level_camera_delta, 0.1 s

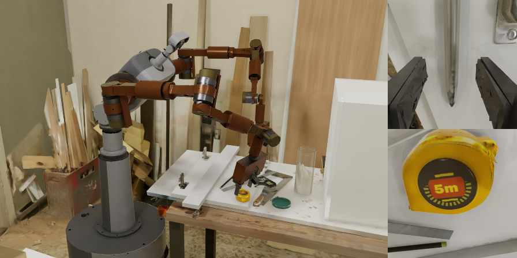R 202 809 1510, -19 97 16, -66 0 -75, 84. L 312 818 1880, -1 100 -1, -54 -1 -84, 29. Base. Camera 877, 0 34 94, 100 0 0

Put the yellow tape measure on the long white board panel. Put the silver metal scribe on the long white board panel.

R498520500500500500500 L501514503500500500499
